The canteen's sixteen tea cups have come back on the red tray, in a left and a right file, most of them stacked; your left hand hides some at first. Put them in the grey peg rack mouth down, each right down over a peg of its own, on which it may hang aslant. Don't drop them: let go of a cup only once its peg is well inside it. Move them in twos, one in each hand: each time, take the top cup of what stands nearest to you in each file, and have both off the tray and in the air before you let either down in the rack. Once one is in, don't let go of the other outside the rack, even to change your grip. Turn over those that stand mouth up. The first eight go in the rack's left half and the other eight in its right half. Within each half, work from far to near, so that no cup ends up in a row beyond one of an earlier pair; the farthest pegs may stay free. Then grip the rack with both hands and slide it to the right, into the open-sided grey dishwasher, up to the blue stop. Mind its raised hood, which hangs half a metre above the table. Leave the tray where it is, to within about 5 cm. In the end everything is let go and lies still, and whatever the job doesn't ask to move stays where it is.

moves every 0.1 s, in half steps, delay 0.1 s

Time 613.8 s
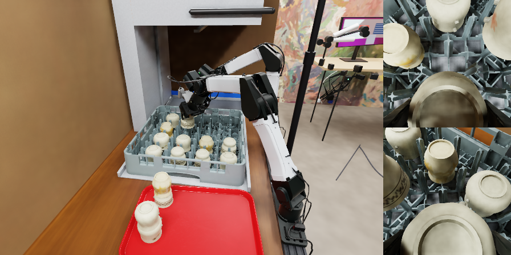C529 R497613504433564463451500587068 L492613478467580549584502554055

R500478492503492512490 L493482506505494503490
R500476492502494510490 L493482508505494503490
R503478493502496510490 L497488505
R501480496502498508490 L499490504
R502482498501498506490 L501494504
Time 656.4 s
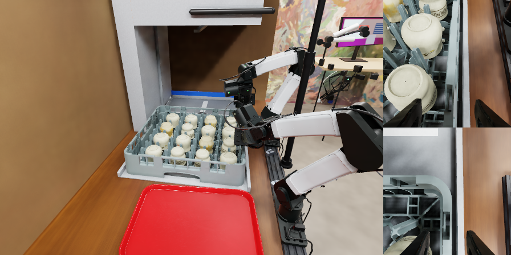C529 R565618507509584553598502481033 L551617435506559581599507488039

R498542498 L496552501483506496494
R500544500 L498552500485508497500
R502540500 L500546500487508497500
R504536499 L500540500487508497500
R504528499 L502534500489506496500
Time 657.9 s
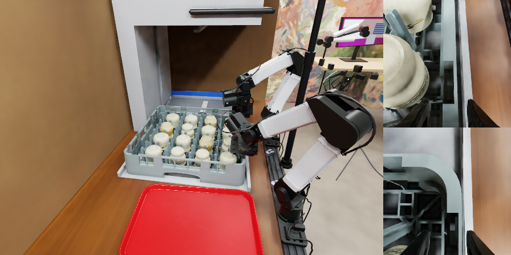C529 R564630507510584553598501481033 L551630435513568572598502481033

hold
hold
hold
hold
hold
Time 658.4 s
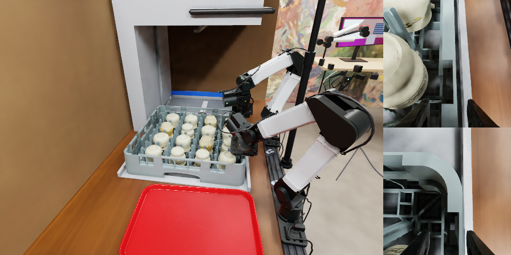C529 R564630507510585552598500481033 L551631435513569572598501480033

hold
R500500500500500500493 L498500500500498500493
R500500500500500500493 L498500500500498500493
R500500500500500500486 L498498500500500500486
R500500500500500500486 L498498500500500500486
R500500500500500500488 L496498501500500502488
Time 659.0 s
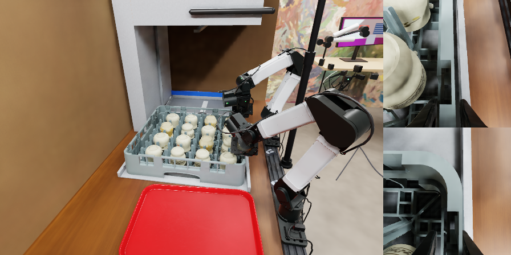C529 R565631506511585552598499481015 L552631435515568572598499480015

R494498501500500502491 L494500501499498504491
R494498501500500502491 L494502499499500504492
R494498501500500502495 L496502501499500504495
R494498501500500502495 L496500501501500504495
R494494501500500502495 L496498501
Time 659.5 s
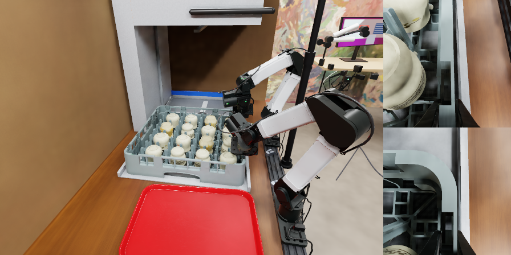C529 R565631506511585552598499481014 L551631435515568571598499481013

R494490501 L496494501
R494486501 L496490501
R494482501 L496486501
R492482502 L496486501
R490482500 L496486501
R490482500 L495484503
R490482500 L495484503
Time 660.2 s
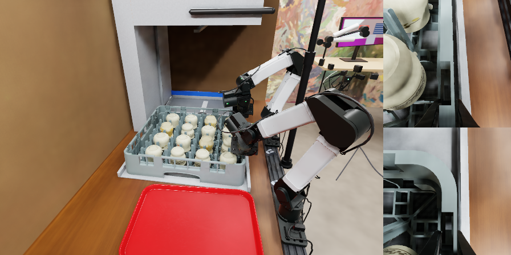C529 R565631506511585552598499481014 L551631435515569571598500480013

R490482502 L495484503
R490484502 L497484503
R491484504 L497486505
R491484506505496503490 L499488504
R492484508507496503490 L499488506
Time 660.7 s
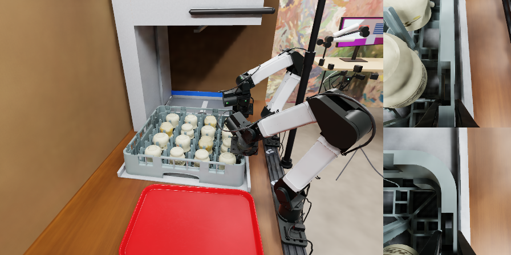C529 R565631505511586550598499479014 L551630434513570570598502481013

R492484508507496503490 L501488506
R492486508507496503490 L501488506
R492486508507496503490 L501490506
R493488508507498503490 L501492506
R493490508507498503490 L501494506
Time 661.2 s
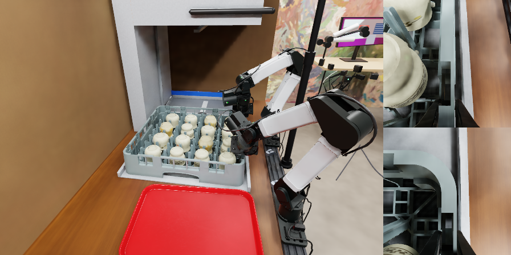C529 R565630506511586549598499480013 L551630434512570570598502481013

R493490508505498503490 L501494506
R495492507505498503490 L503496503
R495494507 L503496503
R497494505 L503498503
R497496505 L503498503
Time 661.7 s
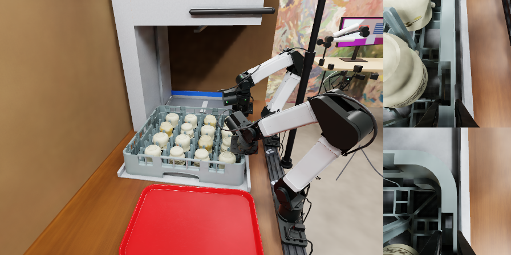C529 R565630506511586550598499480013 L550629434512570571598501482013

R497496505 L502498502
R499498504
R498498502
R498498502
hold
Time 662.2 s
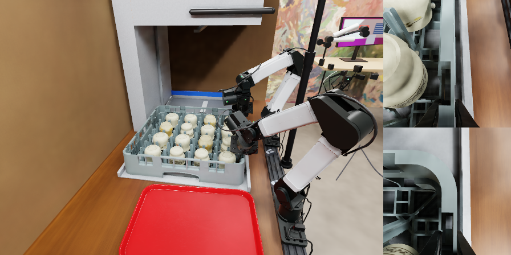C529 R565629506510586550598499481013 L550629434512569571598501482013

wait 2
R501498506 L507500503
R502498508 L511500506
R505500515 L515502511
R507500521 L516502517
R513502530 L520504526
R516504535 L522506534
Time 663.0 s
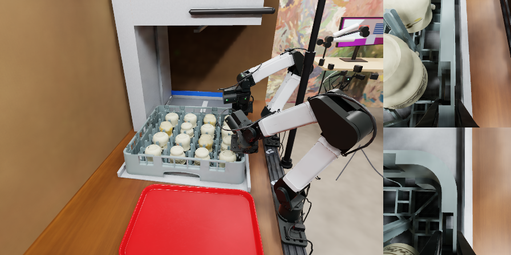C529 R564628508509586551599500483013 L551628437512568572599500483013

R522506544 L520508543
R527510549502506498490 L517508550495504503490
R530510555502506498490 L516510556495504503490
R533510556502506498490 L515510558495506503490
R531510559502506500490 L513510561495504505490
